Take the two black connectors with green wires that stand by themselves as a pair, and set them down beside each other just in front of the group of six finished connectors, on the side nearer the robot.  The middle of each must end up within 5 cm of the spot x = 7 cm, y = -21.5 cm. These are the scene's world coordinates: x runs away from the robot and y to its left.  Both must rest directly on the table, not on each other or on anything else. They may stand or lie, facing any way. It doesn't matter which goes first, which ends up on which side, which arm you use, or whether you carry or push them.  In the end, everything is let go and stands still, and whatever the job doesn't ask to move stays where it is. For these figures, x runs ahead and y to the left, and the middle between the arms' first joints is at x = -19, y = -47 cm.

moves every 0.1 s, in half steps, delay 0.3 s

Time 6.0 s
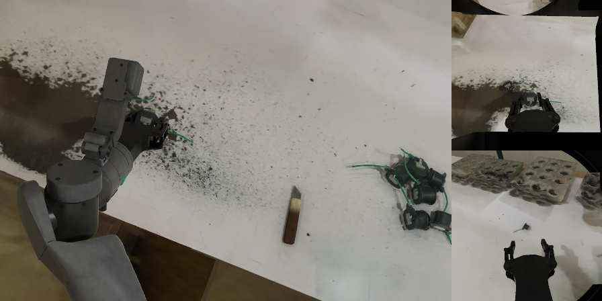C572 R751647266491560580600503509072e718647157 L473673319519572567596500473040e491624201

L615494442500536500490
L613494440500536502490
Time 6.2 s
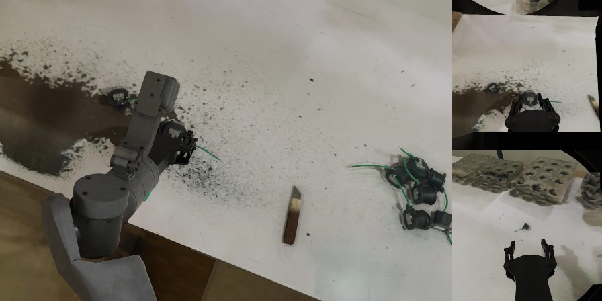C572 R751647266491560580600503509072e718647157 L485672313527572564592500462040e492625195

L615494440502538501490
L615496440502540501490
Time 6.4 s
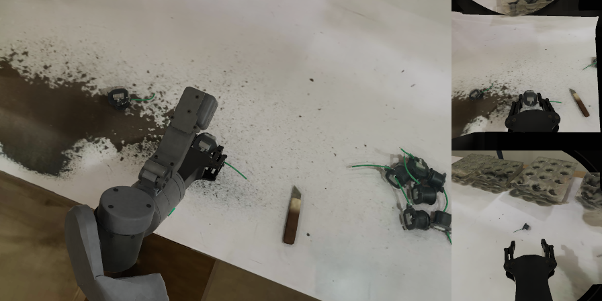C572 R751647266491560580600503509072e718647157 L497672307535572560586499450040e493625190

L615496440500538502490
L615494440500538500490
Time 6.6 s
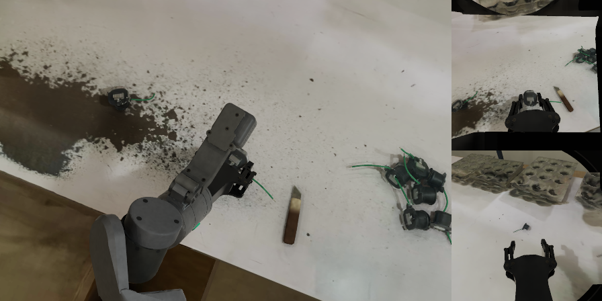C572 R751647266491560580600503509072e718647157 L510671300543571555579500438040e494625186

L615494440500538500490
L615498440499536502490
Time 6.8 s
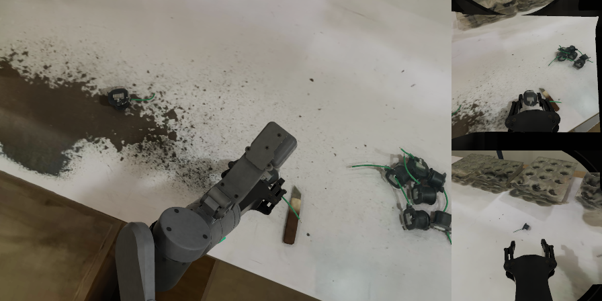C572 R751647266491560580600503509072e718647157 L522671294550572548569500428040e494624183

L617500439500532502490e494474493
L615502440500532500490e491474498
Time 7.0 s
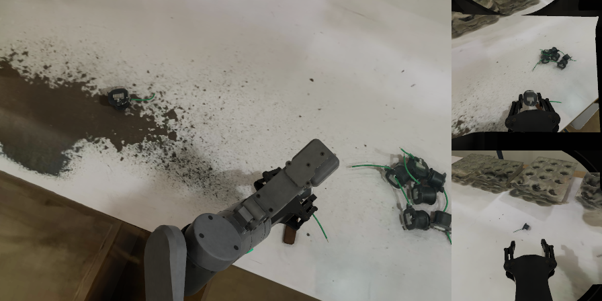C572 R751647266491560580600503509072e718647157 L533670288557571541559500419040e494623182

L601518443498528500490
L591528452500522500490
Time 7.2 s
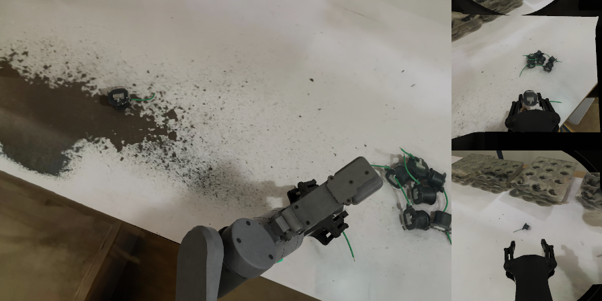C572 R751647266491560580600503509072e718647157 L545669283561571535549501413040e494622181

L565544465500514500490
L545554474498508500490
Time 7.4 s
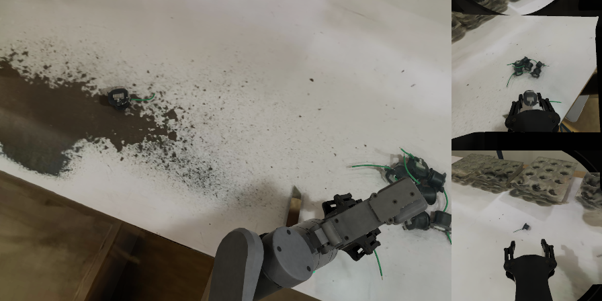C572 R751647266491560580600503509072e718647157 L556670277564571528540501408040e493620181

L521550484
L510540491
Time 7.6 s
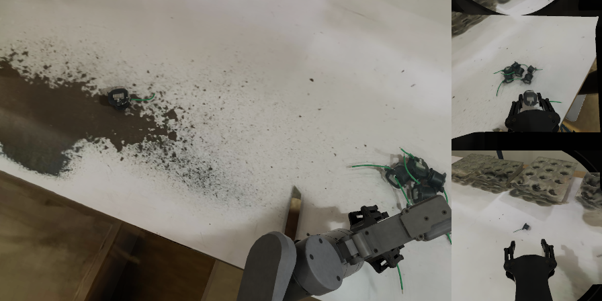C572 R751647266491560580600503509072e718647157 L563674273565571525535501406040e493620182

L500530500
L500520500
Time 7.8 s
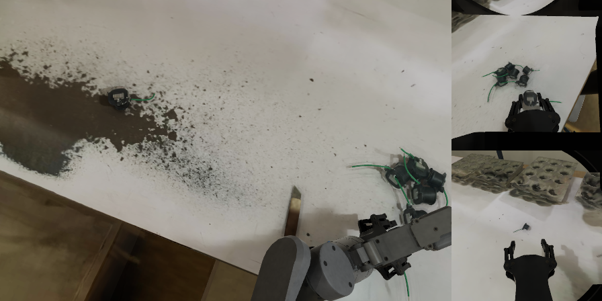C572 R751647266491560580600503509072e718647157 L566680271566572524534500406040e493620183

L500510502502500500514
L500504502502500500513
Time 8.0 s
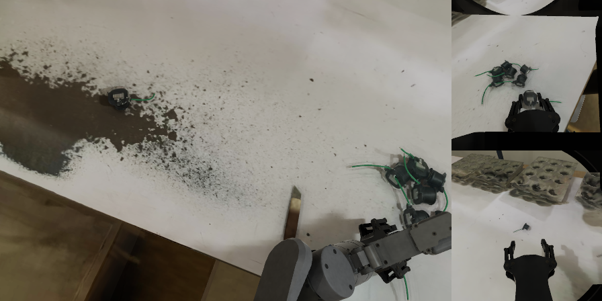C572 R751647266491560580600503509072e718647157 L566683271566572523534500406040e493620183

L499502502500500502510
hold
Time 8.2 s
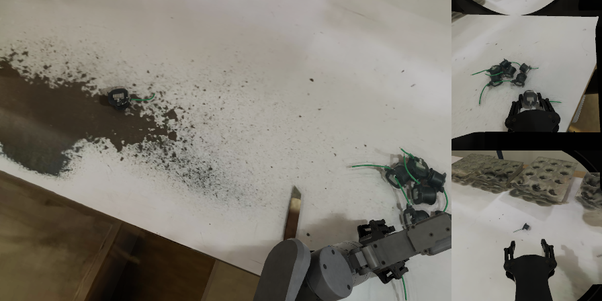C572 R751647266491560580600503509072e718647157 L566684271566571524534500406041e493620184

hold
hold
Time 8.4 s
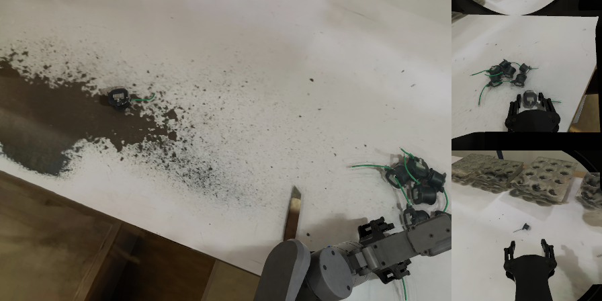C572 R751647266491560580600503509072e718647157 L566684271566572524534500406051e493620184

hold
L491480498
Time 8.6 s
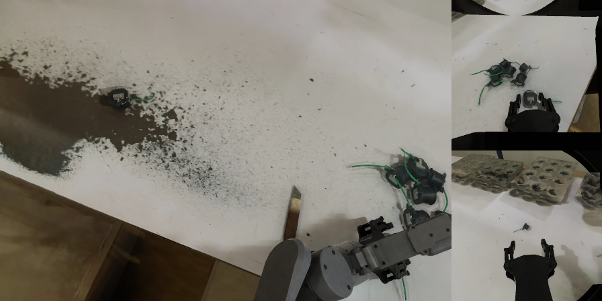C572 R751647266491560580600503509072e718647157 L566684271565572524534500406051e493620184

L482462494
L455448503500490498500
L432440515498482499500
L403454539496472501500
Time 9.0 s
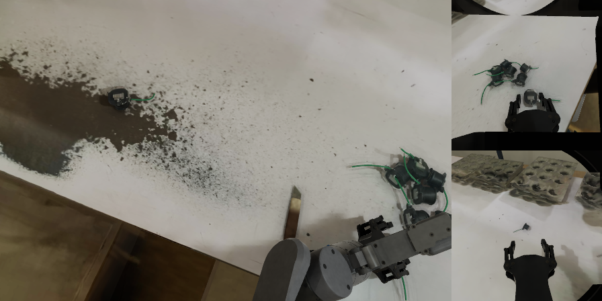C572 R751647266491560580600503509072e718647157 L565681271565572524533501406051e493620182

L382470557496462501500
L376486565496456501500
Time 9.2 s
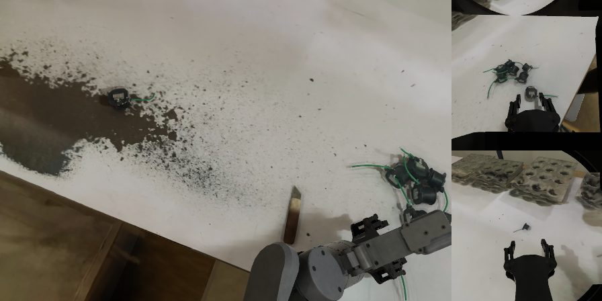C572 R751647266491560580600503509072e718647157 L558674272565571526539499408051e494619179

L380494570496454499500
L383498569496452499500
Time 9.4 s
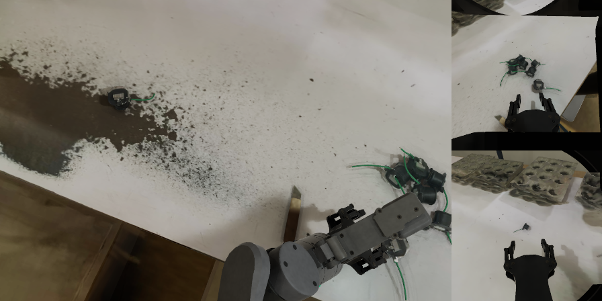C572 R751647266491560580600503509072e718647157 L547671278560572533551498414051e495620177

L385498568496452499500
L391496565496454499500
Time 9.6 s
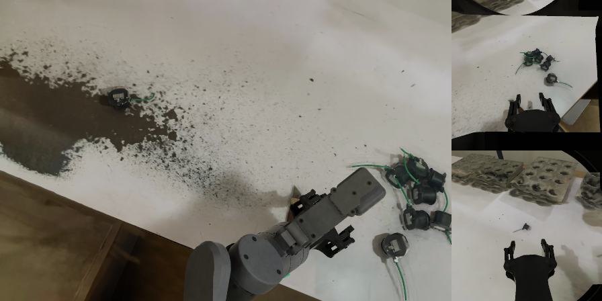C572 R751647266491560580600503509072e718647157 L534671285554573542564496424051e495621178

L393496565496454499500
L395496564496454499500
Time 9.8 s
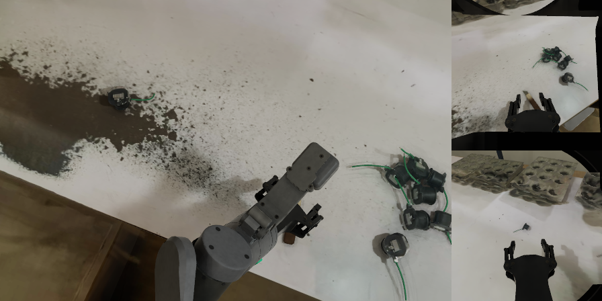C572 R751647266491560580600503509072e718647157 L522671292546574549577495436051e495622180

L396498562494452500500
L396498562496452499500
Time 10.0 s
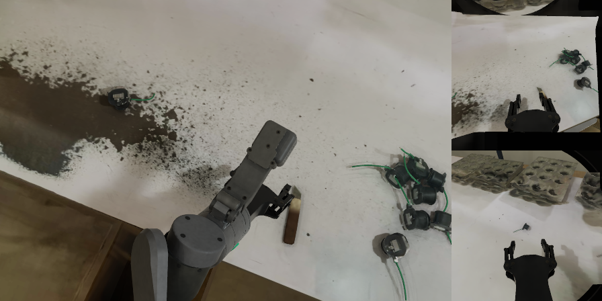C572 R751647266491560580600503509072e718647157 L511671298537575555587494451051e494624184

L395498566495454497500
L391498567495454497500e492498572
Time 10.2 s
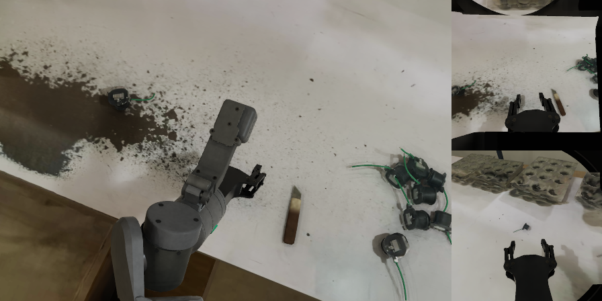C572 R751647266491560580600503509072e718647157 L499671305526576559594493468051e494626188

L388496570496454499500e491486579
L385502567494458500500
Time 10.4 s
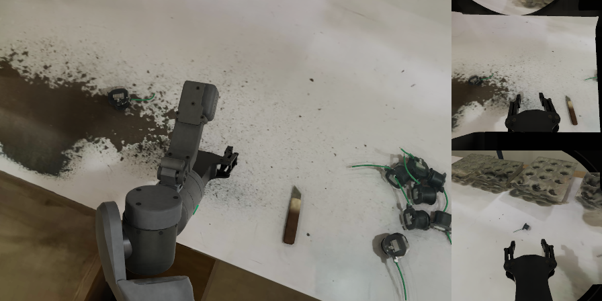C572 R751647266491560580600503509072e718647157 L488671311516577561598492484051e493627195

L387502568496460499500
L404508560496468499500
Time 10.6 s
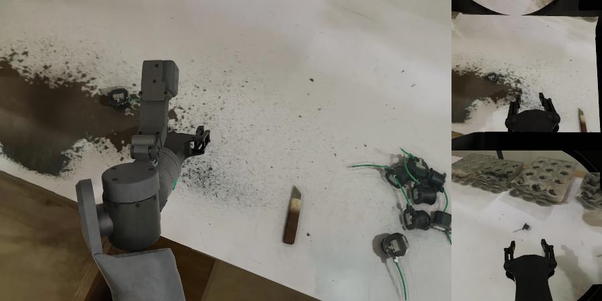C572 R751647266491560580600503509072e718647157 L476671318505578562600492502051e492626203

L420514551498476499500
L444522533498484500500
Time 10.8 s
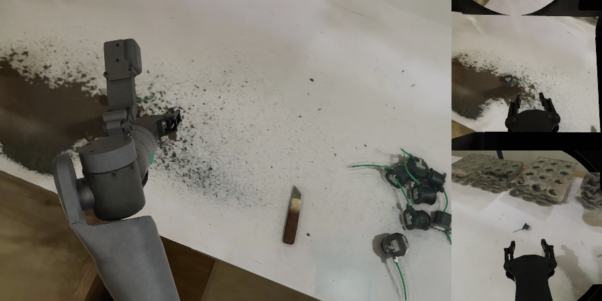C572 R751647266491560580600503509072e718647157 L464671325497579561598492517051e492624212

L464526520496490501500e499452537
L486518510e499464521
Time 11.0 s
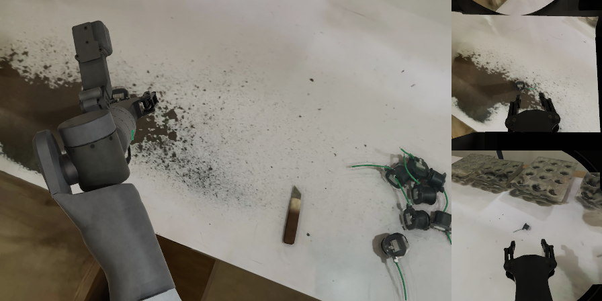C572 R751647266491560580600503509072e718647157 L457673332492580560596490525051e492620219

L484504496497498505500
hold
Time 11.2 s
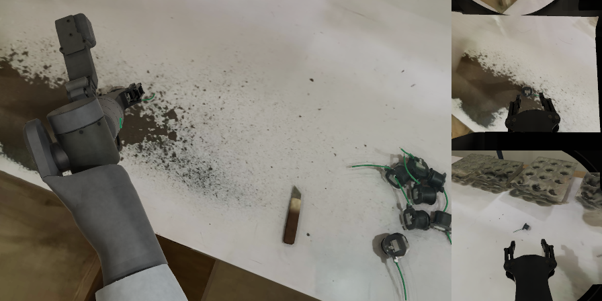C572 R751647266491560580600503509072e718647157 L454675334492580560595489528051e492615224

hold
L502504500
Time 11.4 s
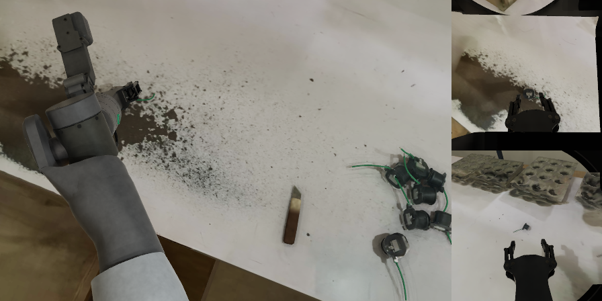C572 R751647266491560580600503509072e718647157 L452675334489580558595491529051e492613225

hold
hold
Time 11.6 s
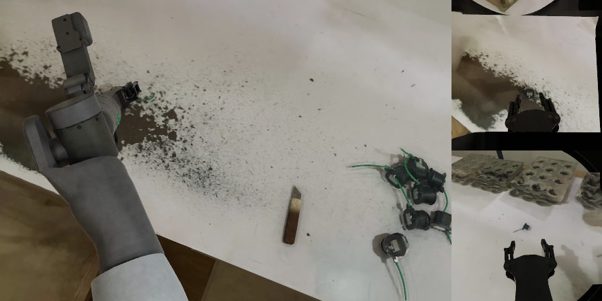C572 R751647266491560580600503509072e718647157 L452675334489580559595491529051e492613225

hold
hold
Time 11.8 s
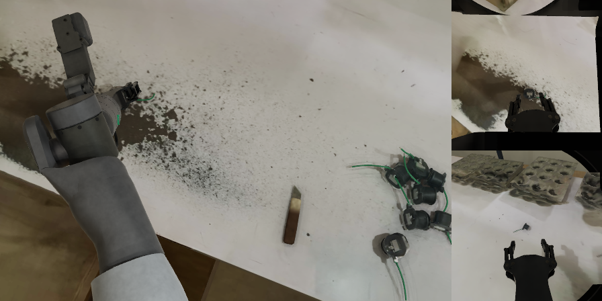C572 R751647266491560580600503509072e718647157 L452676334489580559595491529051e492613225

L499516504
L501532510
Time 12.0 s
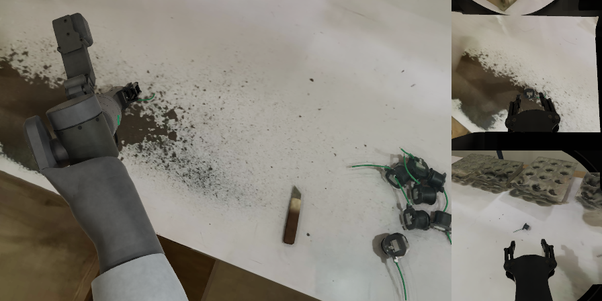C572 R751647266491560580600503509072e718647157 L452676334489580559595491529051e492613225

L499538511
L500536515
L499526513
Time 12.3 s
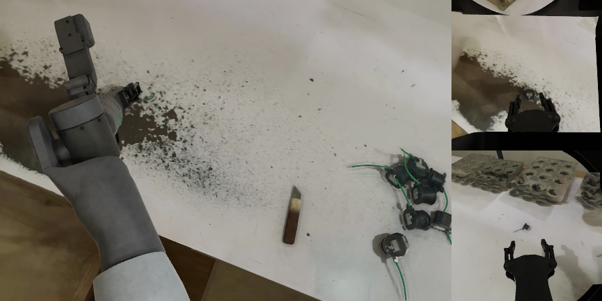C572 R751647266491560580600503509072e718647157 L452679335489580559595492529051e493614226

L501516510
L497506505
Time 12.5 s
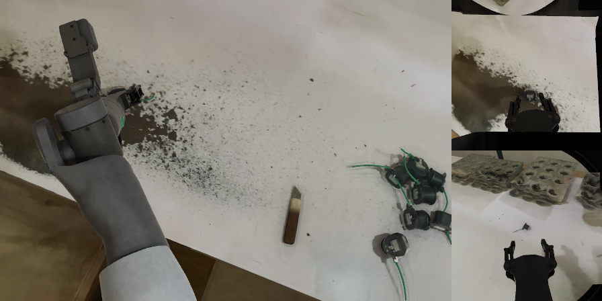C572 R751647266491560580600503509072e718647157 L452683336489581558595492529051e494616228

hold
hold
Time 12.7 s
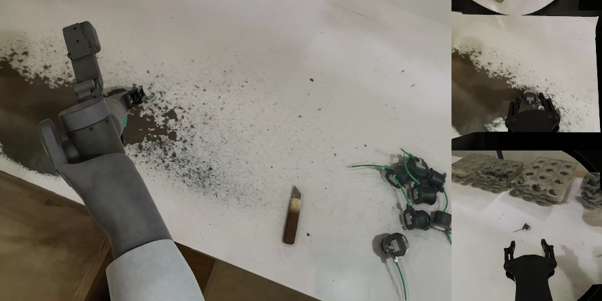C572 R751647266491560580600503509072e718647157 L452685337489580558595492529051e495618230

hold
hold
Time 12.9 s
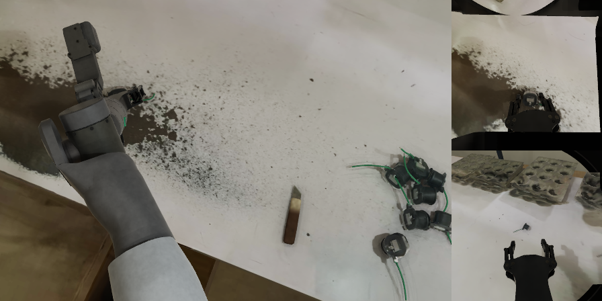C572 R751647266491560580600503509072e718647157 L452685337489580559595491529051e495618230

L500500500498500500470
L500500500498500500470
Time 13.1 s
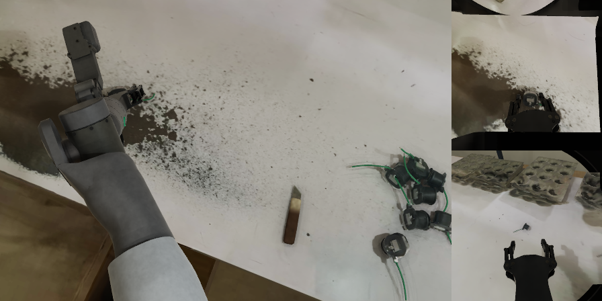C572 R751647266491560580600503509072e718647157 L452685337489580559595491529051e495618230

L502500501500500500481
L500500500500500500483
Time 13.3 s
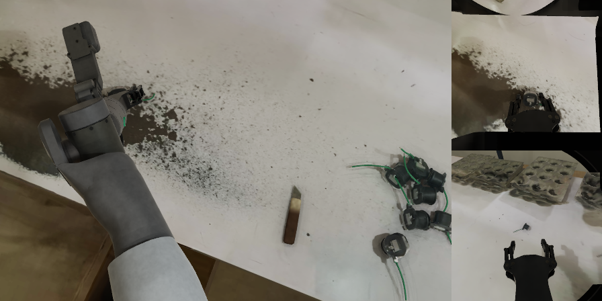C572 R751647266491560580600503509072e718647157 L451685337489581558595492529041e495618230

L500500498500500500483
L500500500500500500483
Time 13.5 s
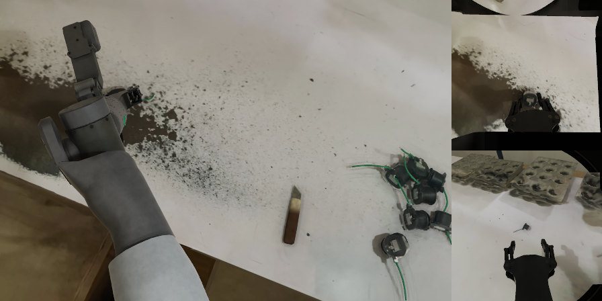C572 R751647266491560580600503509072e718647157 L452685337489581558595491529040e495618231

L500490498
L500476500
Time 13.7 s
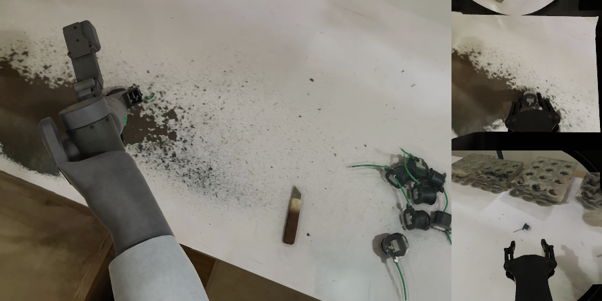C572 R751647266491560580600503509072e718647157 L452685337489580558595491529040e495618230

L500458500
L502446501
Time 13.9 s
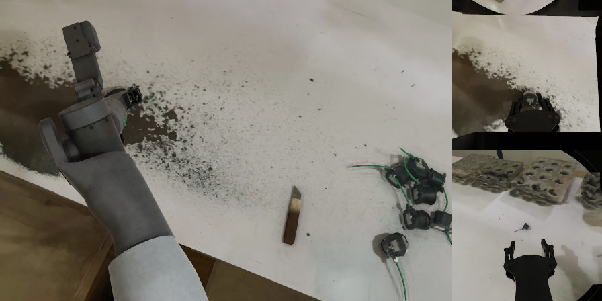C572 R751647266491560580600503509072e718647157 L452685337489581558595491529040e495618230

L503452497
L507462496
